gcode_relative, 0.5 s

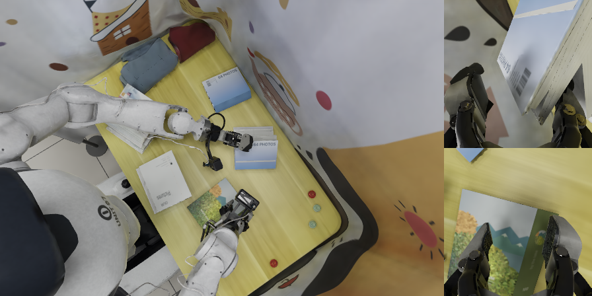R 374 -167 90, 52 24 -82, 33 -94 -6, 62. L 519 9 72, 64 -68 -36, -14 36 -92, 74. Camera 348 -95 1086, 9 13 -99, 84 -54 0

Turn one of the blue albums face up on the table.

T1 G91 G1 X-66.2 Y2.6 Z-8.1 A0.0 B2.1 C-4.5 S60.1
T2 G91 G1 X-2.3 Y3.1 Z-13.2 A-0.5 B0.0 C0.4 S24.2
